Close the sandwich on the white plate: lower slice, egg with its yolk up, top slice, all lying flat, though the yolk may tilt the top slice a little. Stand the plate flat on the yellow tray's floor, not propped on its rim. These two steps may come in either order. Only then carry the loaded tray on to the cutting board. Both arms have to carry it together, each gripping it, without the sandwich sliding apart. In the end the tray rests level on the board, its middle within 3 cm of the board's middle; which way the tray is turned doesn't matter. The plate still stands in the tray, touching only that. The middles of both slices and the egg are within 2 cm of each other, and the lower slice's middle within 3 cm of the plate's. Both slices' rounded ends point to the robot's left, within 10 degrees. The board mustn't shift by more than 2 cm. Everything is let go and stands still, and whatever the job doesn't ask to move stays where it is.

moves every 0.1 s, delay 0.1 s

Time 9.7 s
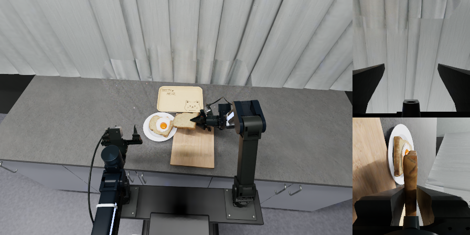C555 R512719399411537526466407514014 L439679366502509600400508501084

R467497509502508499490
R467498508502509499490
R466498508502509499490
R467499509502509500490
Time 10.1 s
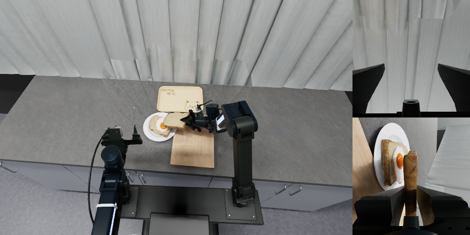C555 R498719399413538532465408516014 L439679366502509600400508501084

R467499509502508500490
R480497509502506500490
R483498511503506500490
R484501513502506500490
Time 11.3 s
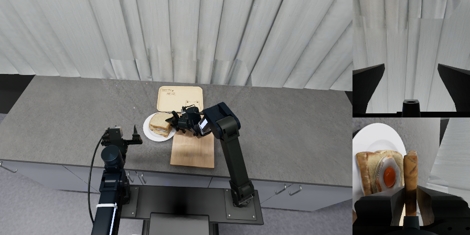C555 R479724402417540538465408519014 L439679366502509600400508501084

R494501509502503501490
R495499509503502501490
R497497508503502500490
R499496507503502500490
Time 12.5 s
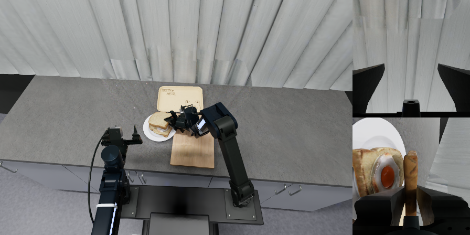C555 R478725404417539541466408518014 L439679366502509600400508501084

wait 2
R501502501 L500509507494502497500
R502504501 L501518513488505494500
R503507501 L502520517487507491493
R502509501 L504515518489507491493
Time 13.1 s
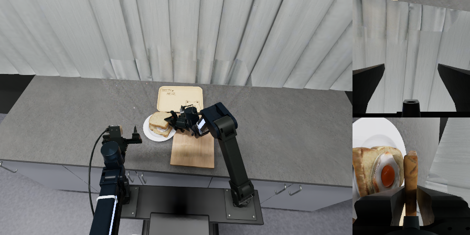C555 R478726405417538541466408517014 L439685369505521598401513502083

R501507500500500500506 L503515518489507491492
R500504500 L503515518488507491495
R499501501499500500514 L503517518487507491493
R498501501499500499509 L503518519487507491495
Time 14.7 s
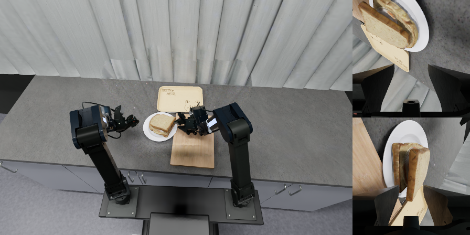C555 R494725397429559539446419524039 L439718396551569552420559501052

R531495502505501490495 L506527508483507490495
R531497507505501489495 L507527506483507490500
R528499509504500490495 L510526503484507491500
R523500509503500491500 L512524500486506491500
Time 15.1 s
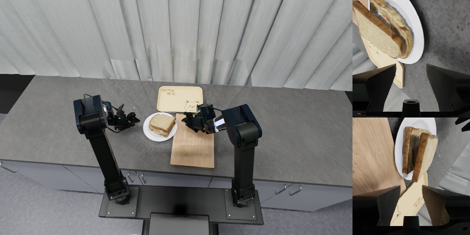C555 R505722399436563544438424519035 L439728402562571534426567494047

R518499509503500493500 L512520497489505492500
R510500504501500496500 L508512496493504495500
R509500504501500497500 L508510496495503496500
R508499503501500497500 L508510497495503496500
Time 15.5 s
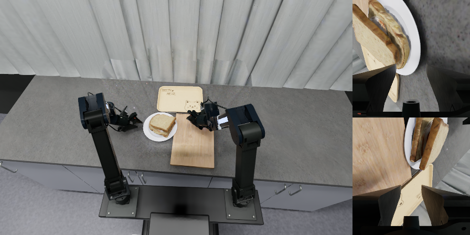C555 R511722403441566547432428516033 L442734403568570523430571490047

R509499504501500497500 L509512496494503496500
R508499504500500497500 L508510495495503496500
R508499504500501497500 L508509495495502496500
R508500503501501497500 L507509496495502496500
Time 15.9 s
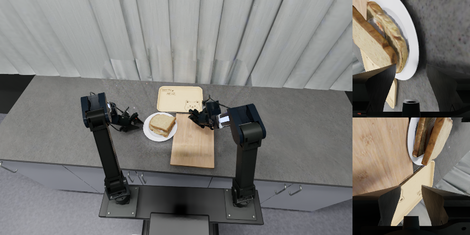C555 R514721404443567548430430515033 L443737403570569518432572488047

R508500503501500497500 L507509496495502496500
R506500502 L507507495496502496500
R503500500 L506504495497502497500
L505502496498501498500
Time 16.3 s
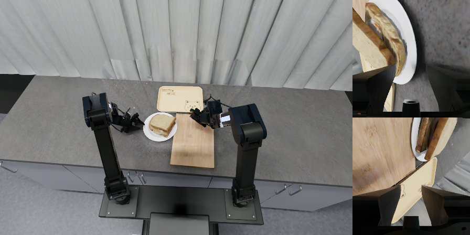C555 R516721406445567550429431513033 L444739403572568515433573487047

L504502496
L504502495
L504502495
L503502496
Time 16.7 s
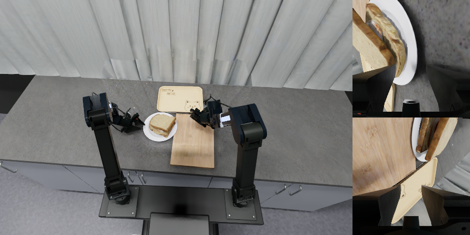C555 R516721406445567549428432514033 L445739403572568515433573487047

L502502497
L501501498
hold
hold
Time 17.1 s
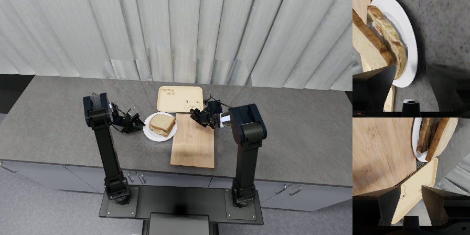C555 R516722405445568549428432514033 L445740402573567514434574486047

L500503500
L500506500
L500506501
L499505502
L499506502
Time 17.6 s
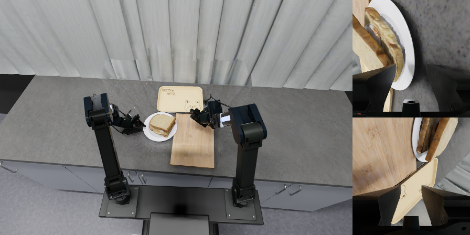C555 R516722405445568549428432514033 L445742402573567513435574485047

L499505502
L499505503
L499507503
L498507502
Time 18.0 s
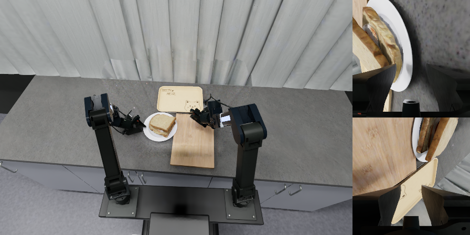C555 R516721405445568549428432514033 L446743402574566513436575486047

L500500500500500500500
L500500500500500500500
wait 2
L505498500500500500492
L510496500500500499492
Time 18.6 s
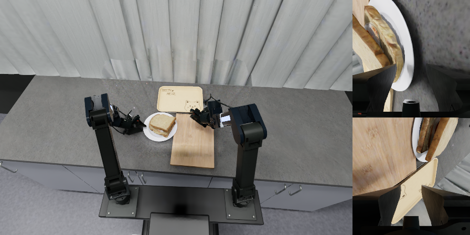C555 R516721405445568549428432514033 L447743402575565514437576486045

L512497501501500499491
L510497503502499499495
L504498504501499499489
L501497504501499500491
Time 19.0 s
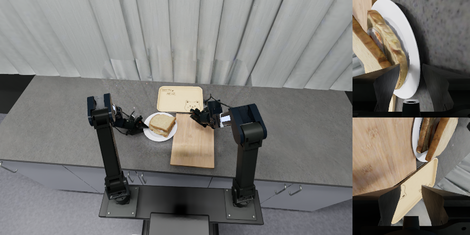C555 R516721405445568549428432514033 L451743401576564513438577486034

L499496503501499500469
L499496502500499500473
L500491503502499495486
L498491502502500492490
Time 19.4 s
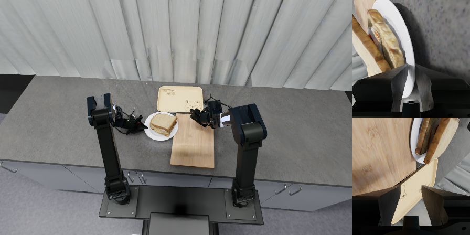C555 R516721405445568549428432514033 L451742402577562514440579486011

L498487502503500487491
L498487501503501486492
L497484499503501485494
L497481499504500484500
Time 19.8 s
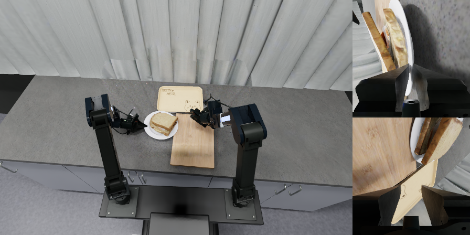C555 R516721405445568549428432514033 L451737402587547516455588489005

L499475499504500482500
L500469501504499479500
L503469504504498481500
L503476505503496487498
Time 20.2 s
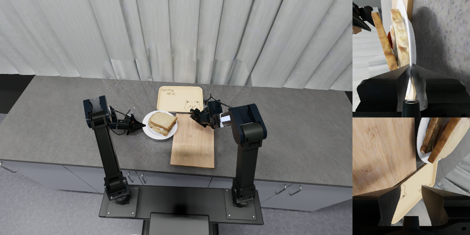C555 R516721405445568549428432514033 L450732401594532515469595492003

L501486505502497494498
L501489506502497495498
L500489506501497495498
L500489506501497495498
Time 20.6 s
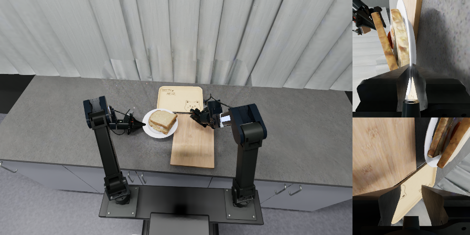C555 R516721405445568549428432514033 L450730401595527515473596494003

L500491505501497496498
L500495503500498497498
L500497501
L500498501
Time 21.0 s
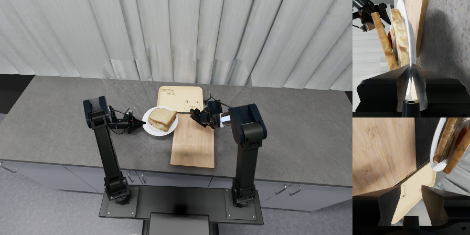C555 R516721405445568549428432514033 L450728402596524518477597494003

hold
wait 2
L505498507500498500498
L510497515500496500498
L517495525501494501498
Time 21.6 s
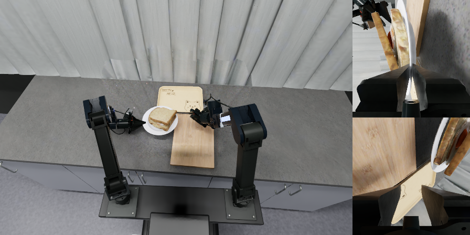C555 R516721405445568549428432514033 L451728403595523519478597492003

L521494531502492500498
L521495535502491500498
L521495537502491499498
L520495538502491500498
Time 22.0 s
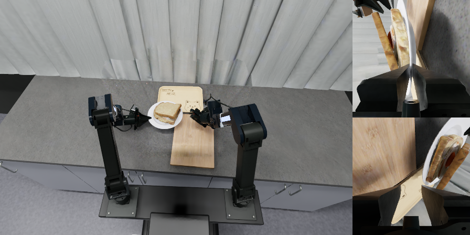C555 R516721405445568549428432514033 L459728412593524527478597489003

L520496538503490502498
L519498538503489502498
L519501537502489502498
L518501538503489503498
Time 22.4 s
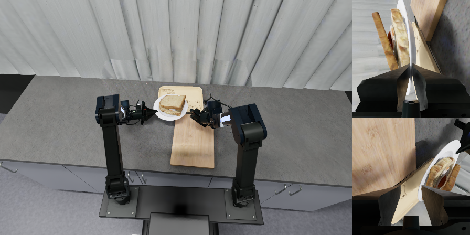C555 R516721405445568549428432514033 L467727423591523535480597486003

L518498540504488503498
L518497541505487503498
L517497540505487503498
L509496530505490503498
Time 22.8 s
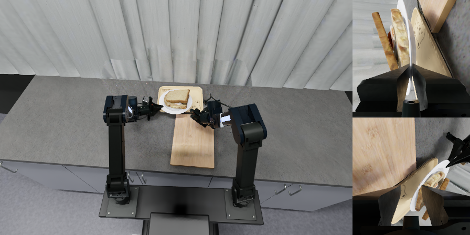C555 R516721405445568549428432514033 L475728433587525542481597483003

L506496527506490503498
L505496528506490503498
L507496529506490503498
L507494525506492502498
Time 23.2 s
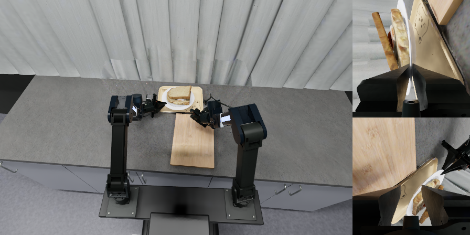C555 R516721405445568549428432514033 L480729439584527548480596480003

L503497521505493503498
L500500518504493505498
L499501517504493506498
L500501517505494506498
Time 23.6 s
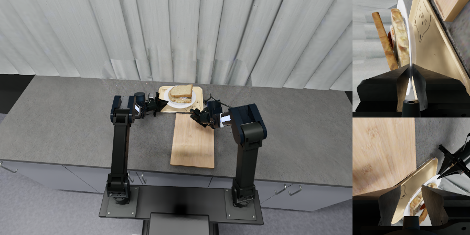C555 R516721405445568549428432514033 L482731443582530549479595478003

L501500517506495506498
L501500516505495506498
L499498515506495505498
L497496514507495504498
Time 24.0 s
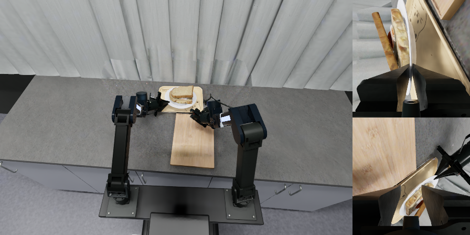C555 R516721405445568549428432514033 L484733444580534549475594475003

L496495513507495503498
L496494514507495503498
L496493514508495503498
L496493513508495503498
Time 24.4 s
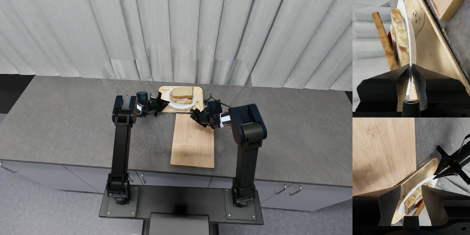C555 R516721405445568549428432514033 L484733444580535549475593475004

L498493511507497502498
L499495506504498501498
L500497503
hold
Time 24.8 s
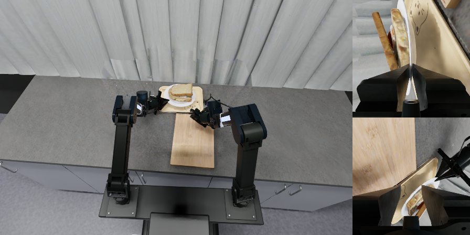C555 R516721405445568549428432514033 L483732447577534554473594479003

hold
hold
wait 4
L501503498498500503498
L502507496496500505498
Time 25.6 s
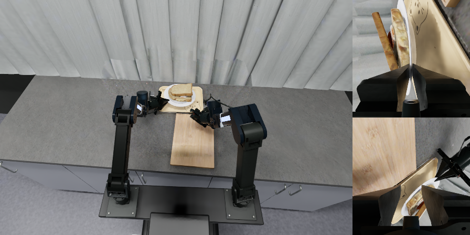C555 R516721405445568549428432514033 L483732447577534554473594479003

R506501509501501498500 L501512497493500510498
R511503517502501496500 L500515498491500513498
R516506522503501495500 L499515500490500515514
R517508522502500494500 L498518499489500516505
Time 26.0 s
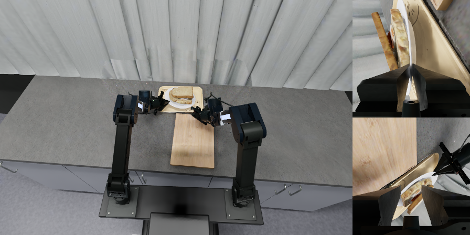C555 R519721410447568552427433513033 L484735447573546551463589473004

R517508522502500494500 L497523495488499515511
R517507522503500494500 L496523493488499514506
R517508522502500494500 L496521492489499512518
R516508522502500494500 L495519491490499509513
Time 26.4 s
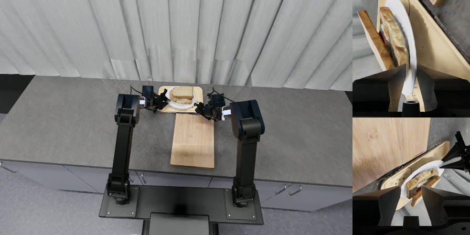C555 R525723419452569555422438511033 L484737448565560547450580466018

R516508522503500494500 L493517490493499506515
R517509522503500494500 L490516489494499504509
R517508523502500494500 L483505485495499503505
R517508523502500494500 L477493482496499502500
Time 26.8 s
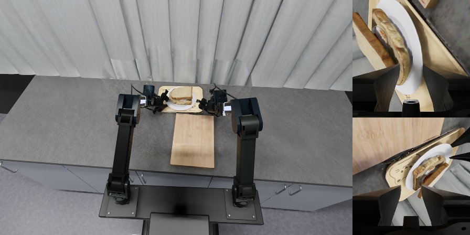C555 R531725428457569558418443508033 L483739446562565544447576462035

R515509522502500494500 L473487489501501506500
R515510522502500494500 L471491495504503510500
R513511523502500495500 L475503503506504515500
R512512524502500495500 L477512510507504518500
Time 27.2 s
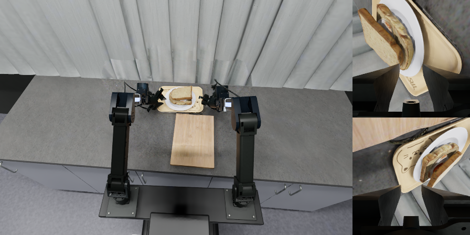C555 R536726438462569561415448506033 L475731446559565547442575469036

R510514523502500495500 L479515515509505519500
R508516523501500495500 L479518514508505519500
R504517524501500496500 L477519514508504520500
R502518523501501496500 L477518515509504520500
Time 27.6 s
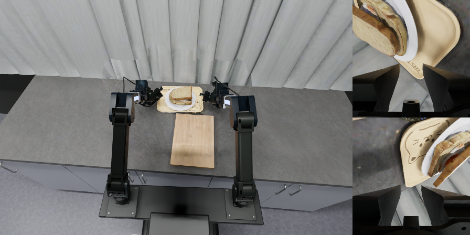C555 R540730448466569564412453504033 L469731453549568555426566486036

R501514513 L484516507504503514500
R499514511 L485517506503502512500
R498514513500500499500 L485517507503502512500
R497516512500500498500 L484518507504502513500
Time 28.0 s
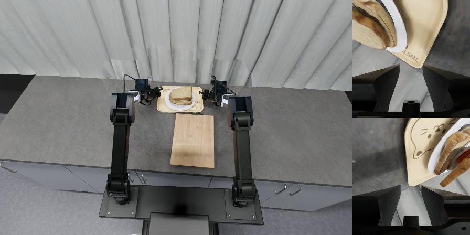C555 R540733455469569566410456504033 L465732459541567561416554497036

R498514505 L487517502501501509500
R496512502 L492519499499500506500
R496512501 L495521497497499505500
R496514500 L496523496497499504500
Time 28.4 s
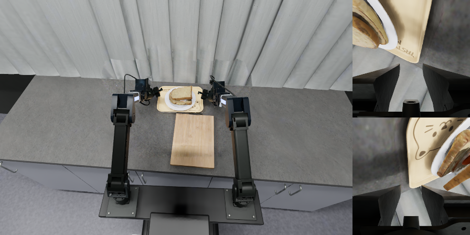C555 R539737458470569566410457504033 L463734462538566565412547503036

R496514500 L498522496497499504500
R496512502 L498521496497499504500
R496511502 L498521496497499504500
R496510501 L497521496497499504500
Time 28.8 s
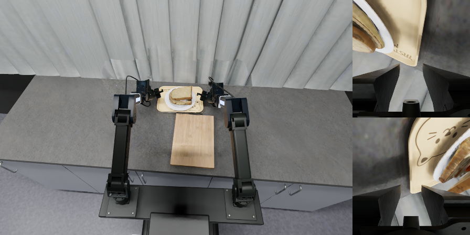C555 R538740458470569566409458504033 L464737463536566566411545504036

R497507501 L496518495496499503500
R499505501 L496516494496499503500
R499504500 L495514494496499503500
R499505499 L495515494495499502500
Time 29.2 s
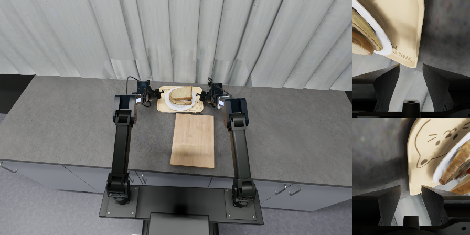C555 R538741458470569566409458503033 L464738463536566566410544505036

R499505499 L496515493495499502500
R499505499 L495516493495499502500
R499504499 L496513493495499502500
L497509495497499501500
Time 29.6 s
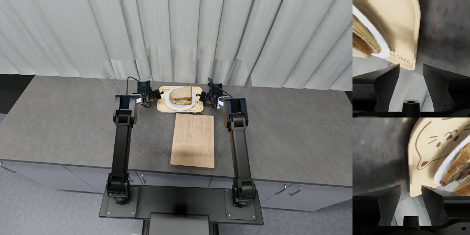C555 R537742458470569566410457504033 L463740462535568565410543503036

L498504498
hold
hold
hold
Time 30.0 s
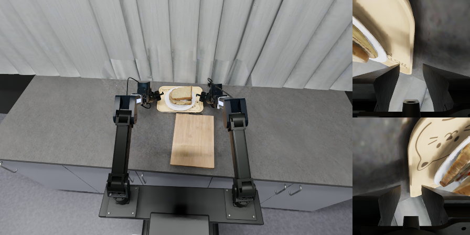C555 R537742458470569566410457504033 L463741462534569564410543502036

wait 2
R499503500 L501503500500500500495
R498505500 L502505500500500500495
R498504500 L502504500
R497503501 L503503501
R497504502 L505503501
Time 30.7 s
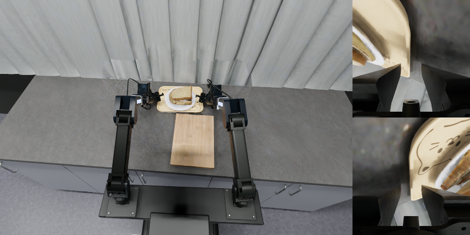C555 R537744458470570565410457504033 L463743461534569564409542502032

R498503501 L505502501
R498503501 L505503501
R497503501 L505504501
R497506501 L505505501
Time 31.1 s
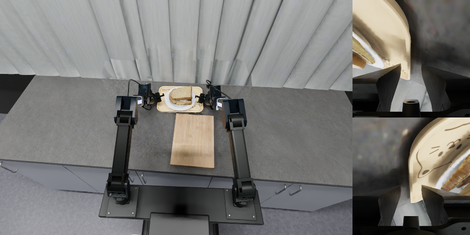C555 R536745458470569566410457504033 L463745461534569564409542502032

R500500500 L500500500
R500500500500500500500 L500500500500500500500
hold
hold
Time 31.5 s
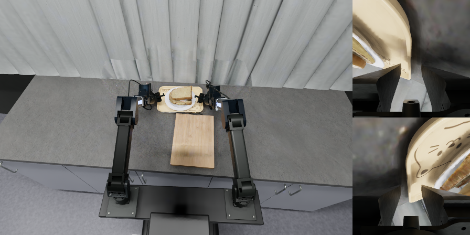C555 R535745459470568567410457503033 L464745462534568565409542503032

R500502499499500500483 L501502499500500500485
R499504499499500500483 L502504499500500500485
R498506499500500500474 L503505500500500500475
R497505500500500500482 L503505500500500500483
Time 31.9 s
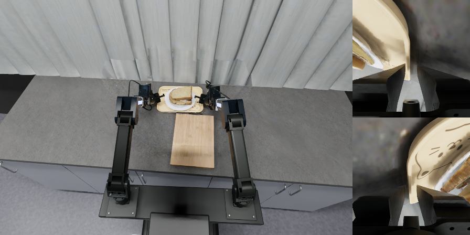C555 R535746459470569566410457504012 L464745462534568565410543503012

R498503501500500500494 L500506499499499501494
R498503500500500499494 L500506498499499501495
R499500501500500499494 L500503499498499501495
R500497502 L499500501
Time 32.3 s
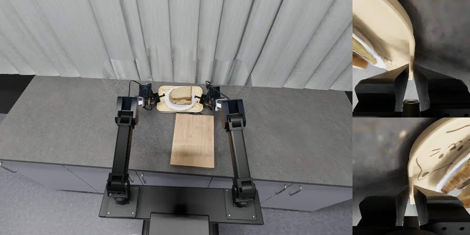C555 R535746459470568567410456504007 L465745463535567566410543504007

R500491504 L499495502
R499486505 L499489503
R500479505 L499482503
R500473504 L499476502
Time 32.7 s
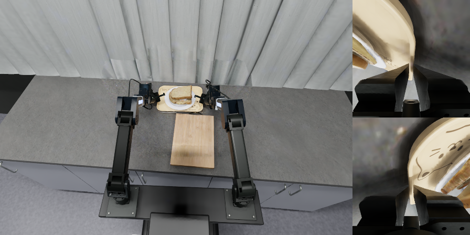C555 R535746459470570565410457505007 L465745463535569564410543502007

R500467504 L499470502
R500463504504499499494 L500466502503500501495
R500472505504499499494 L500475503503500501495
R500481505504500499494 L500484504503500501495
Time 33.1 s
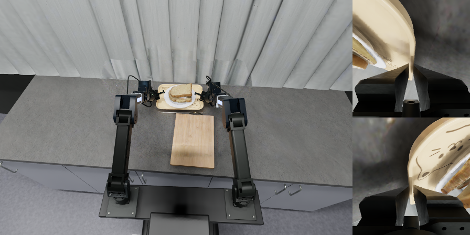C555 R535739458470571564410457506007 L464738462534570563410543501007

R500488505504500499494 L500491504
R501488506504500499494 L500490504503500501495
R501486507504500499494 L500489505503500501495
R501485507505499499494 L500489506504500501495
